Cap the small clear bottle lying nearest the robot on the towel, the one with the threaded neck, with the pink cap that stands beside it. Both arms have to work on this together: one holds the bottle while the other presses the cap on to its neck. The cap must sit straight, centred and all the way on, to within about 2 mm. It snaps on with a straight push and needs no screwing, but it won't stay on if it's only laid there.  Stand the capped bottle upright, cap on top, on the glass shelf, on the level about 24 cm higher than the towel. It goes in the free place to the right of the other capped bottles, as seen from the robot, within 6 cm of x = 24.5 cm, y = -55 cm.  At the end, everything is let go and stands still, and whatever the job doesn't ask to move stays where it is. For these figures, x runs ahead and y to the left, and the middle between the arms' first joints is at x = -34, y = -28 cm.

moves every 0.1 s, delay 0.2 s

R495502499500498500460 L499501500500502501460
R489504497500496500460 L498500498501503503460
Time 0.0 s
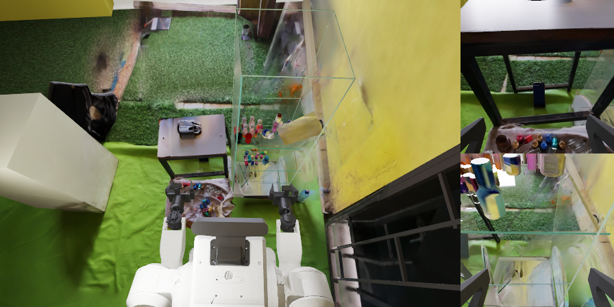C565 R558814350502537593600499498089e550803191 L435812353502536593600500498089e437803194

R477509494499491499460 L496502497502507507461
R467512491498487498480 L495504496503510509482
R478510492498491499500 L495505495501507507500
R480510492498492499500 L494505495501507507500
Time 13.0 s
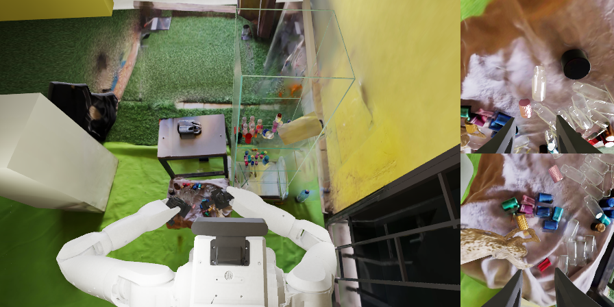C565 R473853337464593506459479589029e584798276 L431867331512598514419502559036e353763259

R504499502500498498500 L498506499
R503499503 L499504499e498495506
R503500501 L500502499e498495506
R503500501 L499498503
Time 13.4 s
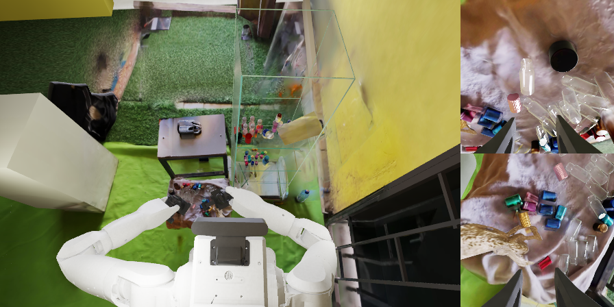C565 R473853337467594505455479587029e584798278 L430867334512598517419500558036e353762260

R503501501 L498496508
R503501500 L498499503
R502500500
R502500501
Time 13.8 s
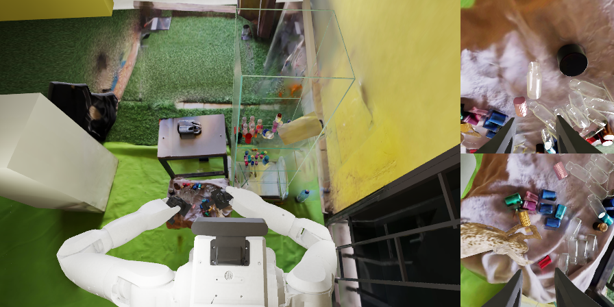C565 R474853337467594506455479587029e584797278 L431868333512598516419501559036e353762262

R502501500
R502500500
R502500501
R502501501
R502501500
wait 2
L501503500500501500500
L502506501
R502500500 L503513501
L506518500500501499500
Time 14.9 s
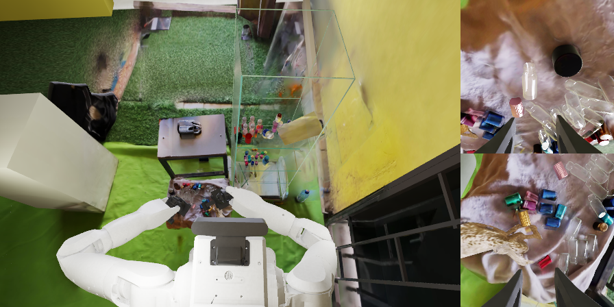C565 R474853337467594505455479587029e585797278 L430868334511598517419499559036e353762262

L507514498e504502510
L506511498e503500511
L503507505
L501506509
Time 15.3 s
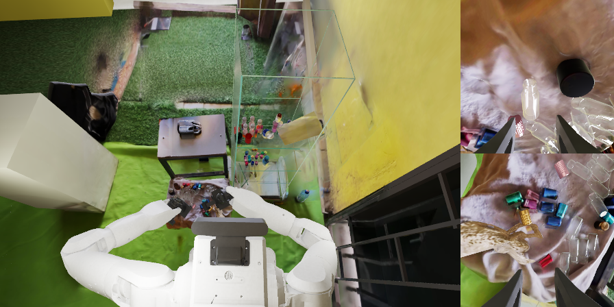C565 R474853337467594505455480587029e585797278 L431875332512598516420500560036e355764263

L502508503
L504507499
L504506498e502499508
L503507497e501498508
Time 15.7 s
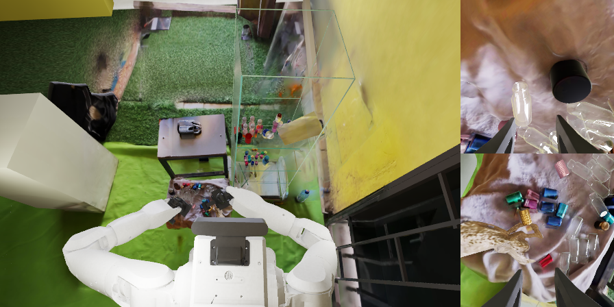C565 R474853337467594505455480587029e585797278 L430877336511598517419499559036e356764265

L501505501
L502500508
L503501503
L504501500500501500464
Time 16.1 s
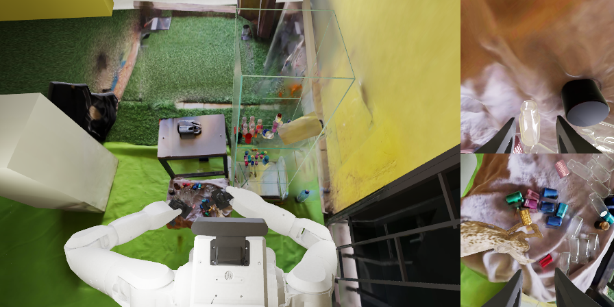C565 R474853337467594505455480587029e585797278 L430880333512598516420500559036e356764267

L503501500500501500464
L503500500500500500479
L502499499499500500494
L499504494498500500489
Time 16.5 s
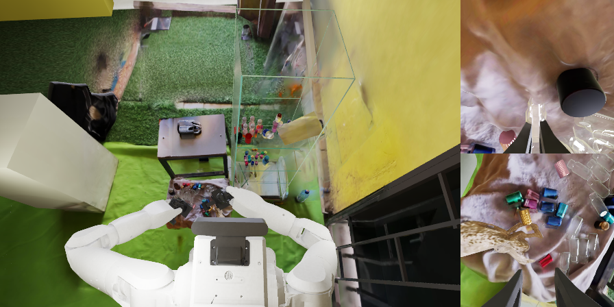C565 R474853337467594505455480587029e585797278 L431879336512598518420499560009e357764267

L501502495499500499486
L502501495499500500486
L502502495499500500486
L502502495
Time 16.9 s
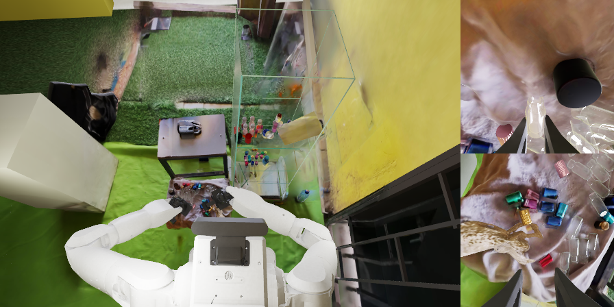C565 R474853337467594505455480587029e585797278 L431879336512598518420499560015e357764268

L502502495
L502502496
L503502496
L502501496
L501501496
L500501496
L501502496
L501502496
L501501497
L501501496
L502501497
L501502497
L501502497
L500501497
L500501497
L500501497
L501501498
L501501498
L500501498
L500501498
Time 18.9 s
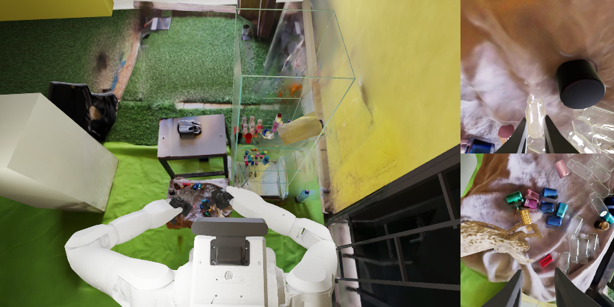C565 R474853337467594505455480587029e585797278 L431879336512598518420499559015e357764268

L500501498
L500501498
L500501498
L500496498
L500492498
L499481500
L498470504500499499490
L494467506498496497490
L489467510498493496490e487476501
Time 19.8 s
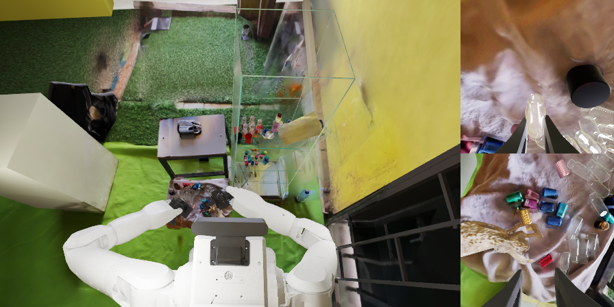C565 R474853337467594505455480587029e585797278 L432876332512598514420501560015e355762267

L486474510496490494490e488477502
L483479511494488493490
L484483509493487492490
L483485507492487492490
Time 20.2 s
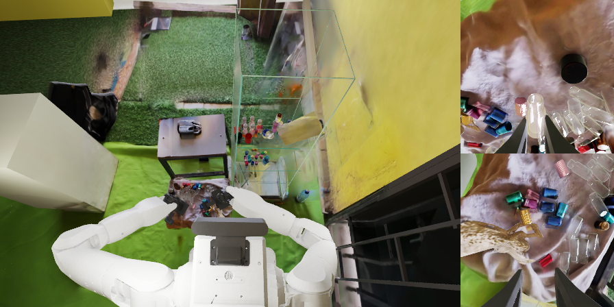C565 R474853337467594505455480587029e585797278 L429865332519598508414512550015e351755266

R498501500501498498500 L483486505492487492490
R495502500501497497500 L482486506492486492490
R488503500503494494500 L483486506492486492490
R482504499504491492500 L483487505492487492490
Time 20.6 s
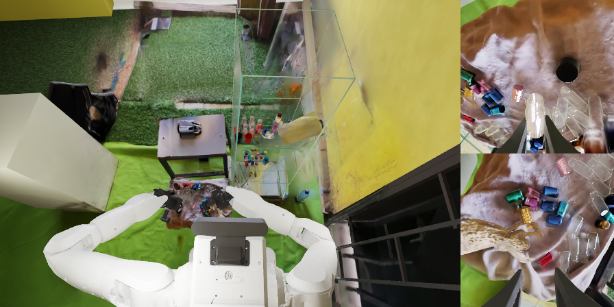C565 R475853337469595505454480587029e584797279 L424860333531595500409529530015e348750264

R474504498504489490500 L483486505492487492490e493483499
R472503501505488489500 L482486505492486492490e493483499
R470502503506487489500 L482483510493486492490
R470502501506487489500 L481481514494486492490
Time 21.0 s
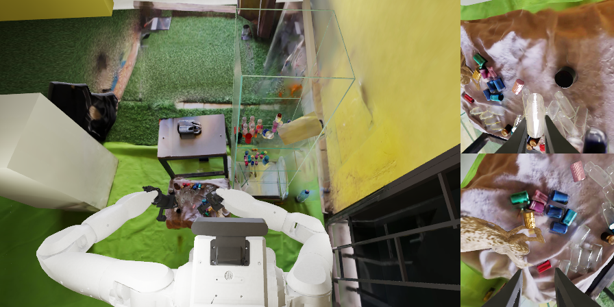C565 R471856336480598506443484581029e579796285 L420856332542591494410542510015e345746263

R471504501505487488500 L482484509493487492490
R471504500505487488500 L483486506492487491490
R470504501505487489500 L483486506492487492490
R470505500505488490500 L483486506492486492490
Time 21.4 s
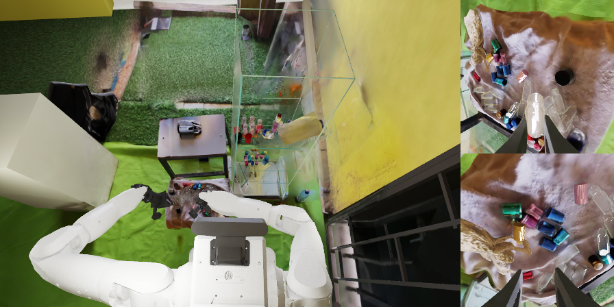C565 R460860336499599511426492566029e563793296 L414850333556582491418554483015e343741261

R471508499504491493500 L484486505492487492490
R474509498502495496500 L485489504493490494490
R479508498501497497500 L488492504495492496490
R483508498 L491493504497494497490
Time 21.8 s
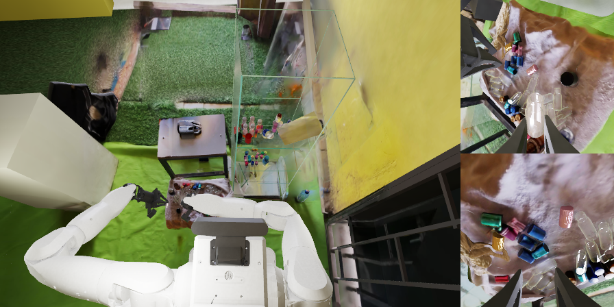C565 R449863336509598516416499555029e548791301 L409845334568573492431561461015e342738259

R487508498 L493494504498495497490e498492502
R490507498 L493495504498496498490e498493503
R491506497 L494493507499496499490
R492506497 L495489513501496499490
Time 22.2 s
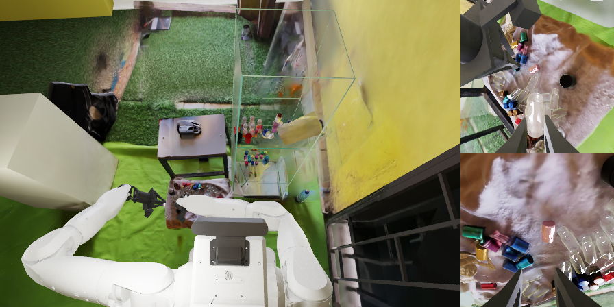C565 R443865336511598517416500554029e540790300 L406844333572569493437561451015e341736258

R493506496 L496492509501498499490
R492505495 L496495505499498499490
R492506495 L496496504499497499490
R493505496 L496496504
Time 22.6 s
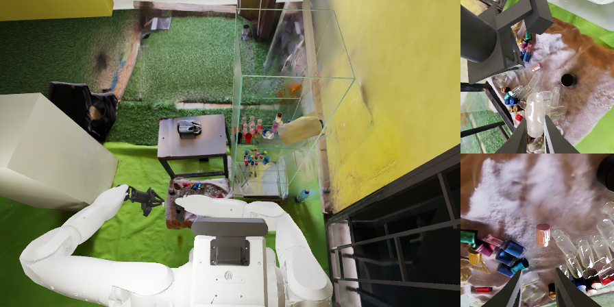C565 R442867337512598518416500554029e538791300 L405842335574567495441562448015e341735258

R495503496 L496498504
R497502496 L498498504
R499502497 L499498505
R499502497 L499498504
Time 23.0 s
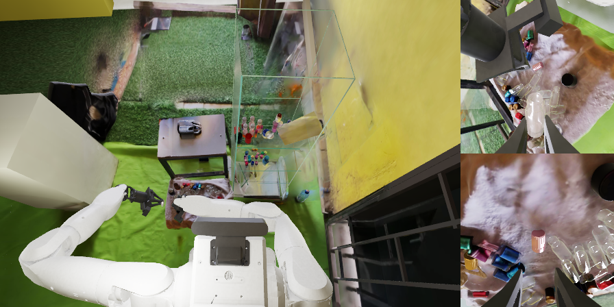C565 R440868337512598517416500554029e536791299 L404841335575566495442561446015e340735258

R499502498 L499498504
R499501499 L499498504
R499501498 L499498504
R499501498 L499498504
L499499503
R499501498 L500499502
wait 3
